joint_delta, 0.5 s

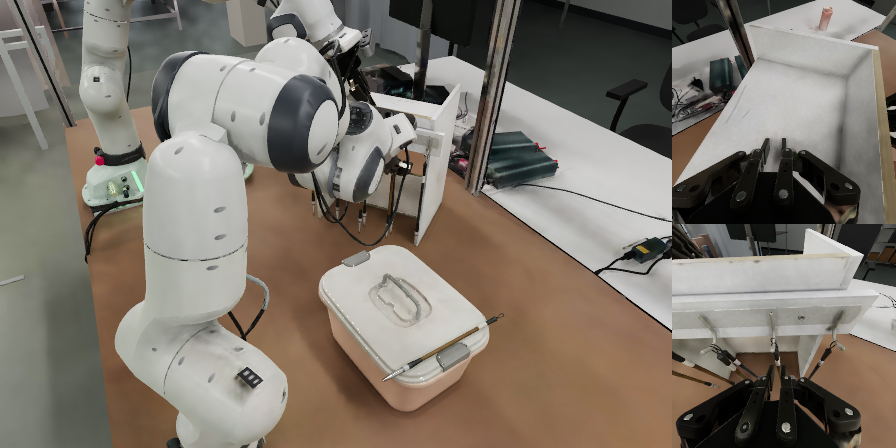R joints 28 13 8 -130 0 188 -1, 569 -112 259, 57 43 -70, 60 -80 0, 15. L joints -9 20 -31 -101 19 148 -13, 630 93 333, 42 -30 -86, -56 -83 1, 23. Camera -12 -938 878, 36 70 -62, 89 -46 -1

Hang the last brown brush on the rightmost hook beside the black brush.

R441412520485551277495501 L494523511494518515493501
